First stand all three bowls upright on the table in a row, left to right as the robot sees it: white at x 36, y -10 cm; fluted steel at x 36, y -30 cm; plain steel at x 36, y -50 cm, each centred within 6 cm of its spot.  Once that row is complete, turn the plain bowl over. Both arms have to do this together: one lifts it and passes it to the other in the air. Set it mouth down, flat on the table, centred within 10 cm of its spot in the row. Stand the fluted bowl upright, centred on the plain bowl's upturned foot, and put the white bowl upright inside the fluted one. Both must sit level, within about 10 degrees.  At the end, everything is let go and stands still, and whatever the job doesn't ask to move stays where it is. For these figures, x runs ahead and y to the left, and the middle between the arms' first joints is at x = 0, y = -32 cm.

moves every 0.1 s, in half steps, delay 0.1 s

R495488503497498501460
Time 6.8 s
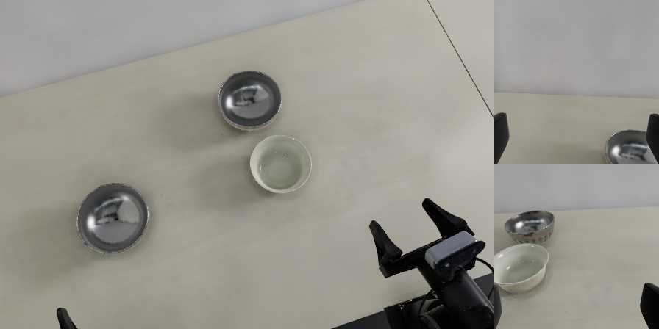C571 R563674288460528587592510539099 L420657243459501591591503541099

R488476505494496500460
R470444514487490500460
R455416521483486501475
R435402534479484501488
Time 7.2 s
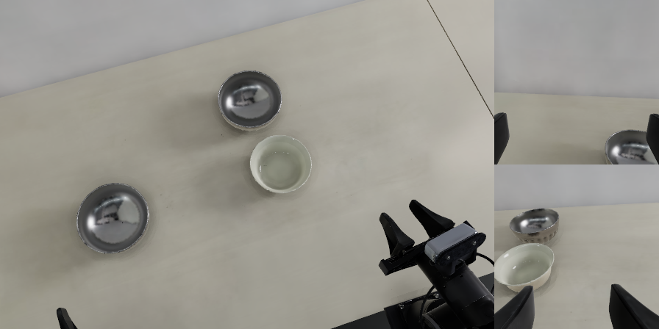C571 R560669289457533584590512541048 L420657243459501591591503541099

R423404543474484502500
R421426542475486500500
R426444539479490500500
R431458539482492496500
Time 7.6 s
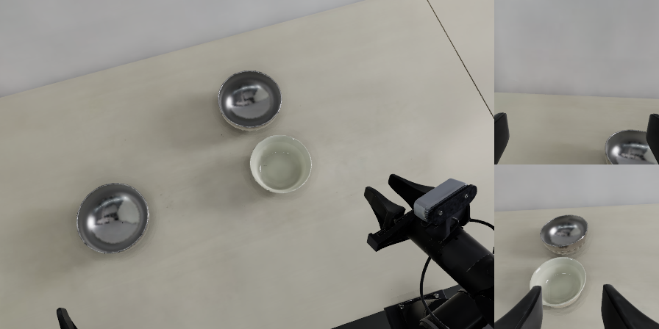C571 R548654295449543574586520548041 L420657243459501591591503541099

R457472528491496495500
R453478527491494495500
R444480530489494494500
R428478536487492494500
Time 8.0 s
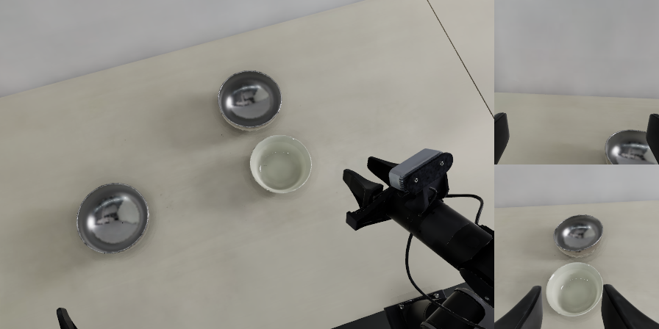C571 R539649300447550569584522549041 L420657243459501591591503541099

R447482527492496498500
R446490525493496496500
R436496528491494495500
R424490532491494495500
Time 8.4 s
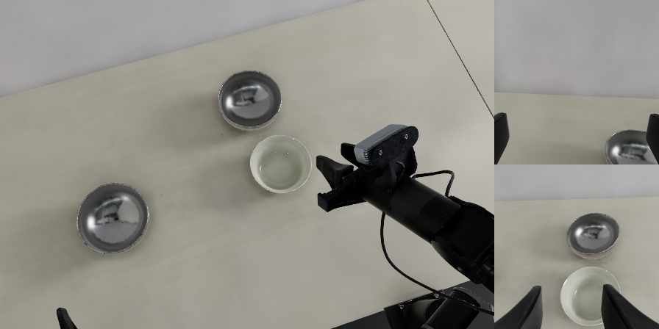C571 R527647305446556563583525550041 L420657243459501591591503541099

R446494525495496496500
R443502520493496496500
R434502521494496494500
R421504525492494493500
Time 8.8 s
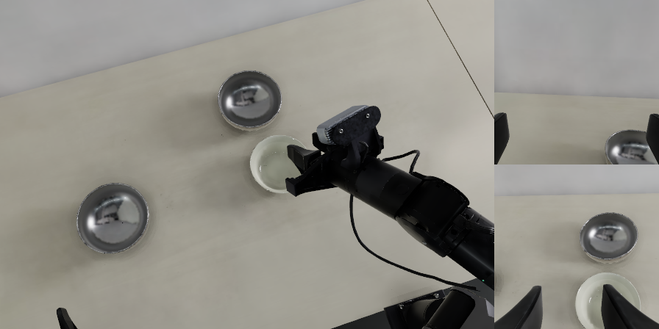C571 R517648308445560558582525551041 L420657243459501591591503541099

R444504518496496494500
R443510515496496494500
R434514515494496494500
R421518517494496494500
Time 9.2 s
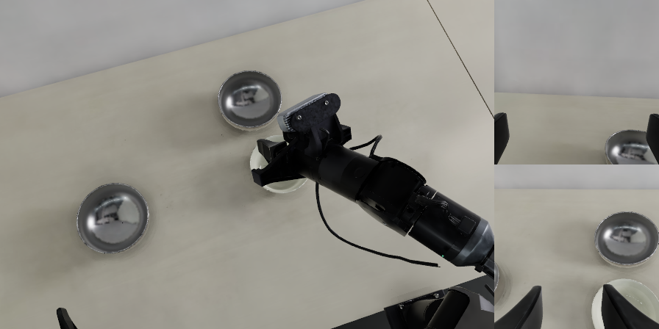C571 R506649311446564554582525552041 L420657243459501591591503541099

R444514511496496494500
R444518509496496494500
R436522509496496494500
R424528509496496494500
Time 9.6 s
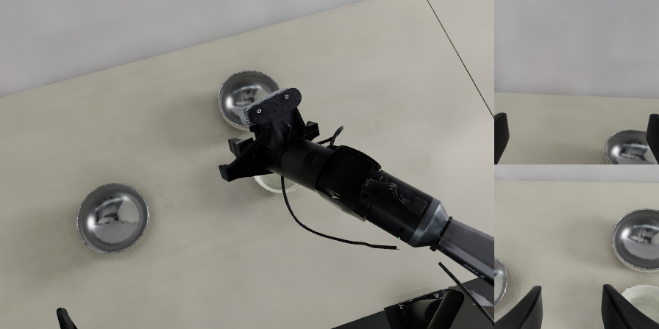C571 R496653312446568550581525553041 L420657243459501591591503541099

R446520504
R449522502497498495500
R441526502497498495500
R428534502496496494500
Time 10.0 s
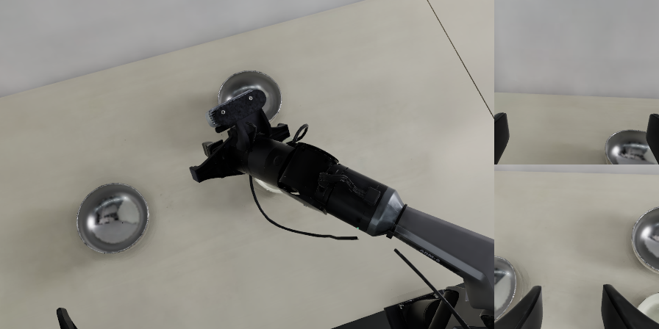C571 R485658312447571547581525553041 L420657243459501591591503541099

R449526501497498495500
R453528497497498495500
R445534495497498495500
R433542493498496493500
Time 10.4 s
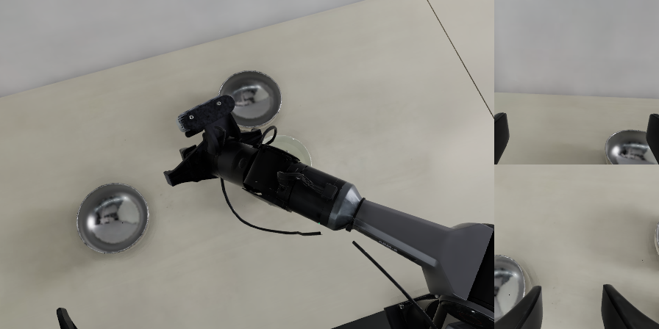C571 R476664312448574543581525553041 L420657243459501591591503541099

R451532495500496494500
R454534494500498494500
R448536492499498496500
R439544489497498495500
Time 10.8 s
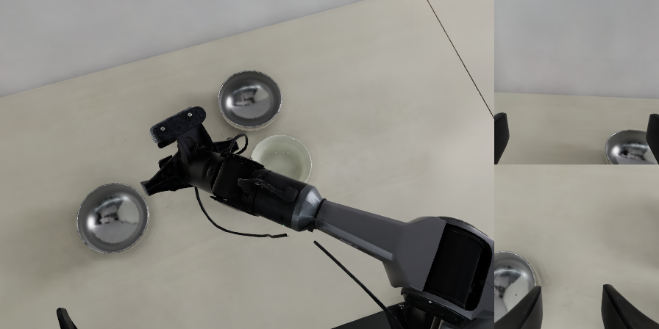C571 R466671310450576541581524554041 L420657243459501591591503541099

R457534490
R458538487500498494500
R454542485500498494500
R447550483500498494500
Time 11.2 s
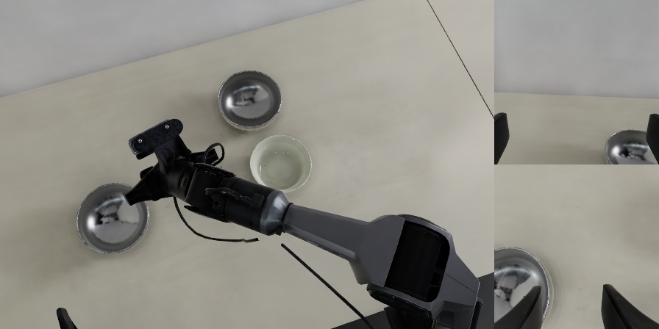C571 R458678307452579539581523555041 L420657243459501591591503541099

R463538486
R468534488499498496500
R472528489
R471526491
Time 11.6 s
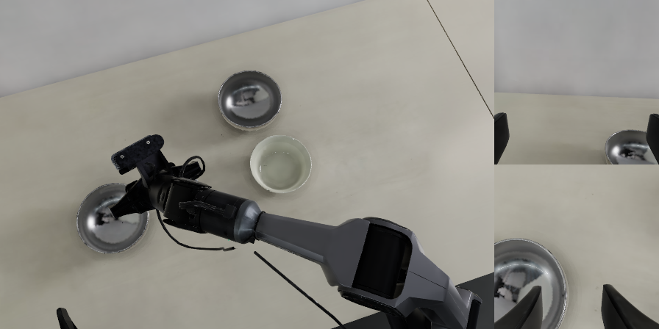C571 R451686304453581536580522555041 L420657243459501591591503541099

R475524492501500496500
R479518493
R485514495
R492506499
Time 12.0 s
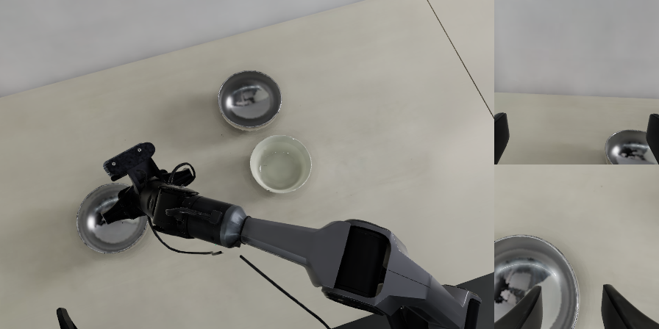C571 R447691302454582536581521555041 L420657243459501591591503541099

R492504499503498499500
R490506499
R488508498
R489510496
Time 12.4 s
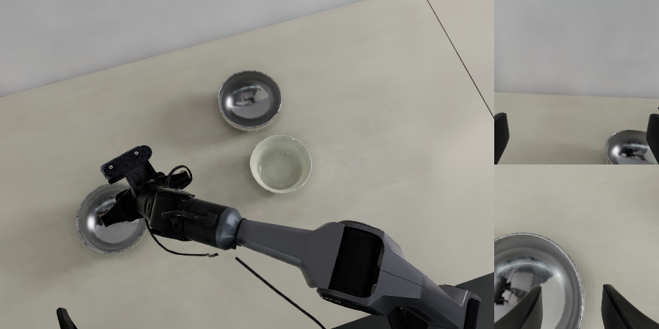C571 R446693301455582536581521555041 L420657243459501591591503541099

R490508497501500498500
R494502500
R497496503
R499496504
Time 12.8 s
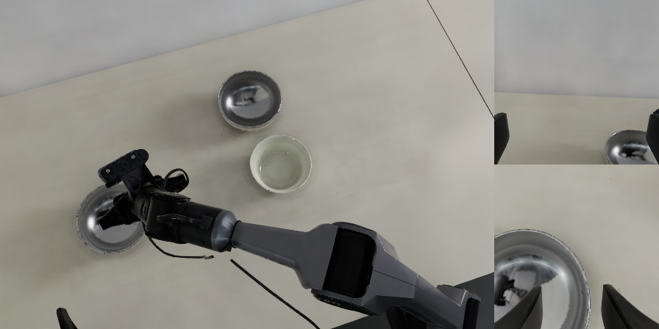C571 R445694301455582535581520555041 L420657243459501591591503541099

R499496502
hold
hold
hold
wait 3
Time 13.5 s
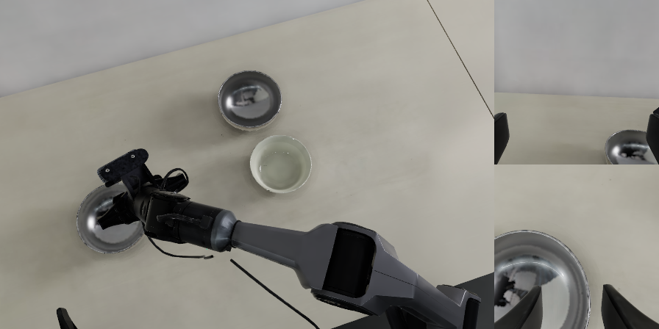C571 R445694301455582535581520555041 L420657243459501591591503541099

hold
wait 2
R506508500
R512516495
R514536494
